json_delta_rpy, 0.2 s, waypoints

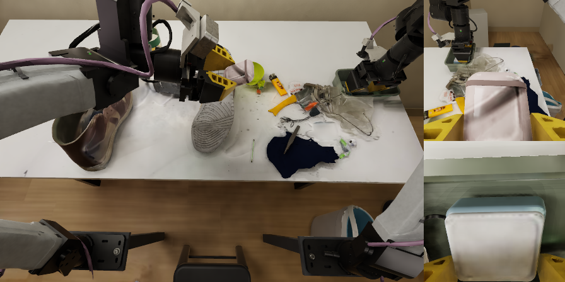R 454 -442 32, 5 1 -100, 6 -100 -1, 54. L 317 -23 243, 2 -98 -22, -100 -3 2, 45. Camera 57 2 542, 39 1 -92, 2 -100 -1

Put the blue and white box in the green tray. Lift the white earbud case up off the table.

{"right": {"position": {"x": -3.2, "y": 0.5, "z": -3.9}, "rotation": {"roll": -0.1, "pitch": 0.7, "yaw": 0.0}, "grip": 0.54}, "left": {"position": {"x": 0.1, "y": 0.0, "z": 0.1}, "grip": 0.44}}
